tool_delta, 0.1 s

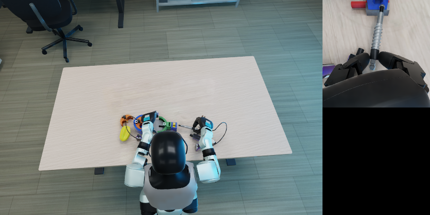R 181 1053 423, -49 87 5, 10 0 99, 17, tips -11 67 125, -8 90 121, -47 42 56. L -50 1059 453, 42 91 -2, 9 -2 100, 88, tips 18 27 125, 20 131 131, 46 40 54. Camera 1105, -2 88 47, 100 2 0

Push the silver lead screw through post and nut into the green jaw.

R500500500500500500483i500500500m500500500 L501498505501500500506t500501500i500499500
